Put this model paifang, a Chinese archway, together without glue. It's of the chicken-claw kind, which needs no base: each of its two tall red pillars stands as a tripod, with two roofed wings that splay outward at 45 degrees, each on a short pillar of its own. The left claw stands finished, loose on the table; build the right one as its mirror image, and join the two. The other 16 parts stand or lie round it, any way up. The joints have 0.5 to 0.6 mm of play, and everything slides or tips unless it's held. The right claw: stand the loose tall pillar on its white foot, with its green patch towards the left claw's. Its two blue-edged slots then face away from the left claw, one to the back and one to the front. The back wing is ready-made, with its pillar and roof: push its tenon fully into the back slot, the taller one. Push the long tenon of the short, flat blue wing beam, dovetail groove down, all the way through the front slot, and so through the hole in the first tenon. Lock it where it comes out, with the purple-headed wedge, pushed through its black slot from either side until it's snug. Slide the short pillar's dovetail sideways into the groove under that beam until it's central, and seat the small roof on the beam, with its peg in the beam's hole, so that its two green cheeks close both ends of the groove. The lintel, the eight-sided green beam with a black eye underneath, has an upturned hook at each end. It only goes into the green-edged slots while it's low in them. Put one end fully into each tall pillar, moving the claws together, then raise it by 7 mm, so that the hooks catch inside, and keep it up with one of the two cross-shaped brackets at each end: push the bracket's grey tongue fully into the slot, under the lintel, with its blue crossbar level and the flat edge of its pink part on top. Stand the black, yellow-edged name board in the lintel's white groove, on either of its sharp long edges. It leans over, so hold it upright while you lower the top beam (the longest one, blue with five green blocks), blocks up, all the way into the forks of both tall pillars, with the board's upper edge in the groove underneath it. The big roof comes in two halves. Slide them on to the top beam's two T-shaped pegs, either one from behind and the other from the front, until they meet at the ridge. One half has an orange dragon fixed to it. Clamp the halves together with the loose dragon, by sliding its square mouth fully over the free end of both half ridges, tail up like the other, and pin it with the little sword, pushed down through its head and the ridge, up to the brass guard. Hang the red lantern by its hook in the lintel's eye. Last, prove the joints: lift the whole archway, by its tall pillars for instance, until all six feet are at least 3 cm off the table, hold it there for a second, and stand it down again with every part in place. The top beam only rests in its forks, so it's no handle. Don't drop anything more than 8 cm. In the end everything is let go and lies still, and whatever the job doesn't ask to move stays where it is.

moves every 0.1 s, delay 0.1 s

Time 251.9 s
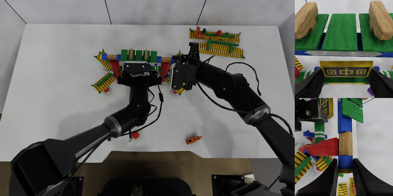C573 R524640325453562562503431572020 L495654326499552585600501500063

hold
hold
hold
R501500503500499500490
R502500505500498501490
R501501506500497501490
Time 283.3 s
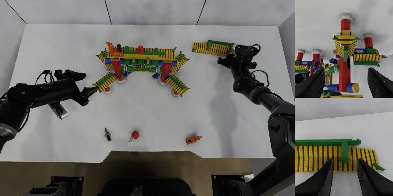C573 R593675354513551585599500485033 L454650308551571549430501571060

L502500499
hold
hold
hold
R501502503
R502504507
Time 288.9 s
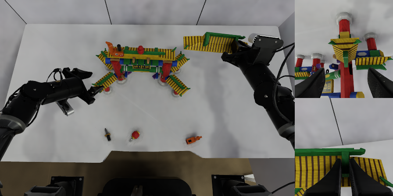C573 R571628333489542590598519503010 L456654311549573548437492577060

R452513456482488504491 L481486481513529529500
R446514456480487501491 L479485478515533532500
R443515461479491497491 L477484478516535534500
R444513466481493492491 L476484478516535535500
R444509473486499489491 L475484478515534535500
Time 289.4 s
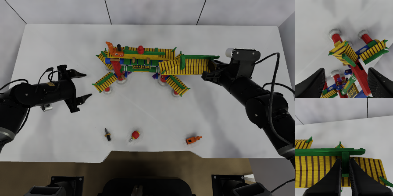C573 R547631315474562574596524514010 L448648303537582545487457589060

R445510480490502486491 L475485478515534536500
R443513488497508484491 L475484479516535536500
R443513494503511483491 L475484479516535536500
R448510502510514485491 L476486478515535536500
R454506508515516488491 L476489477514534536500
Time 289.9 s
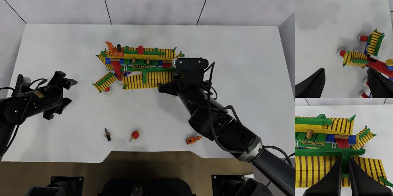C573 R519633308489567573599508509010 L439640297520584551550447568060

R468503514516514492491 L475489477514534537500
R479501517514512494491 L475488477514534537500
R494501518509509495491 L476487478515534536500
R502501517505506495491 L476486480515534535500
R507501511503504495491 L478488484514529531500
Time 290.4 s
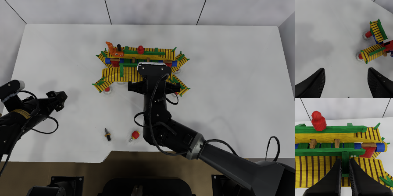C573 R507634313499556583600504499010 L432634289509579561591470527060

R508502508502503495491 L482489487513525526500
R508502506502503495491 L488492491510518519500
R508502505501502495491 L492494493507513514500
R508502505501502495491 L495497496504507507500
R508503505501502495491 L497499498502503503500
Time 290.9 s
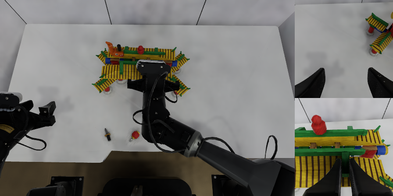C573 R507633314500555583600504497010 L426630284506572569600499493060

R506502503501502496491 L498501498
R505502502501502497491 L498501498
R503501501 L498501498
L499502498
L499501498
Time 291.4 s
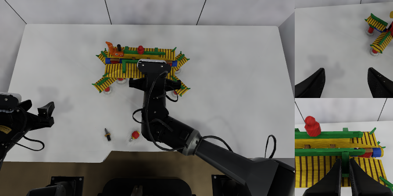C573 R508634315504554584600500496010 L426630284506571570600499492060

hold
hold
hold
hold
R500500501 L502501502498495496500
R501500502 L504502503496491491500
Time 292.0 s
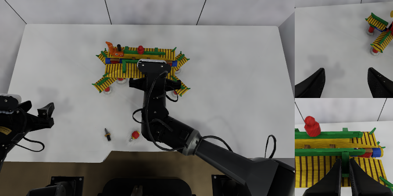C573 R508634315504554584600500496010 L426630284506571570600498494060

R501500502 L505502504494488487500
R501500503501499500491 L504500505494487487500
R500500502 L504501505492487487500
L504502504491486487500
L504503504491486487500
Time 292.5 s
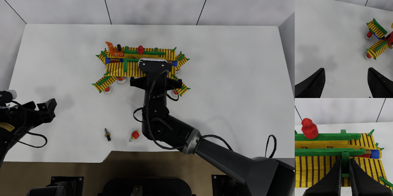C573 R509634316505553585600499495010 L427630285507574566597479513060

L505503503491486487500
L505503504491487487500
L505503504491487486500
L505502504491487486500
L506502503491486486500
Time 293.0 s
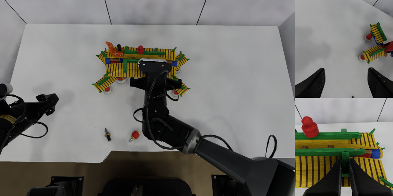C573 R509634316504553584600499496010 L429631287510579561587464534060

L506502503491486486500
L505503503491486486500
L506503504492487486500
L506502504492486485500
L506502504491486485500
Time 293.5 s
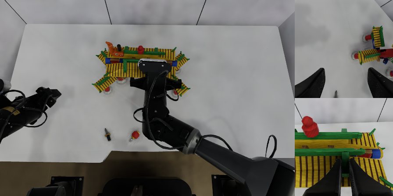C573 R509634316504553584600499496010 L431632289514583555570452553060

L506502503491486485500
L506502503491487486500
L506502503491487486500
L506502504491486486500
L506502504491486486500
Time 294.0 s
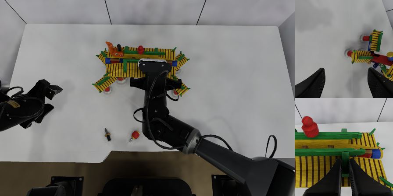C573 R509634316504553584600499496010 L433633290521584550547447570060

L506502504491486486500
L506502503491487485500
L506502503491487485500
L506502503491487485500
L506502503491487486500
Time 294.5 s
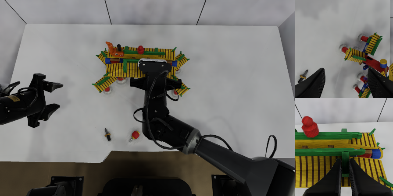C573 R509634316504553584600499496010 L435633292528584547521447582060

L506502503491487486500
L506502504491487486500
L507502504491487485500
L507502503491487485500
L507502503491487485500
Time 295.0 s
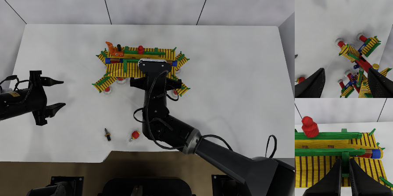C573 R509634316504553584600499496010 L437634294535582545494454588060

L507502503491487485500
L507503503491487485500
L507503502491487485500
L507504502490487485500
L507506502490487485500
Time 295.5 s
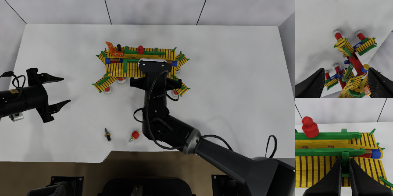C573 R509634316504553584600499496010 L439633295541579546471464588060

L506506503490487485500
L506506503490486485500
L506505504491486485500
L506505505491486485500
L505505505491486485500
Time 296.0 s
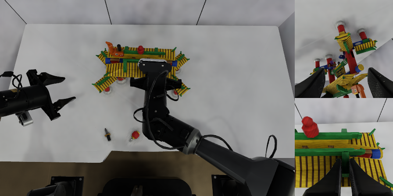C573 R509634316504553584600499496010 L442634296548574547446483582060

L505505505491486485500
L505505505491486485500
L510511508494491490500
L514518512496495494500
L516523514497498498500
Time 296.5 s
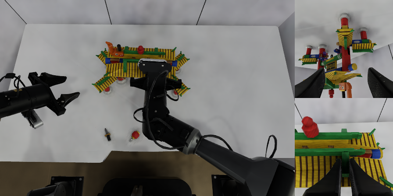C573 R509634316504553584600499496010 L444636299551570550432498574060

L518524515
L513517510
L507510505
L504505501
L504504499
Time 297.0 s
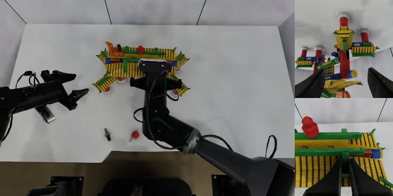C573 R509634316504553584600499496010 L448642303551570550431498572060

L504504499
L504504499
L502504499
L502503499
L501501499
